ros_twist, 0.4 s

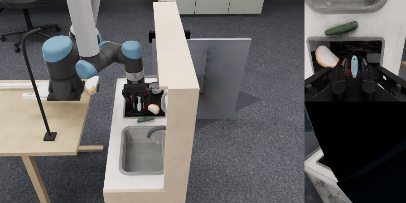R 315 -19 28, 7 3 -100, -100 0 -7, 34. Camera 358 -1011 805, 1 79 -61, 100 -2 0

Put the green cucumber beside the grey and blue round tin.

twist: {linear: {x: -0.002, y: -0.015, z: 0.080}, angular: {x: -0.02, y: 0.00, z: 0.31}}
gripper: {position: 0.046}
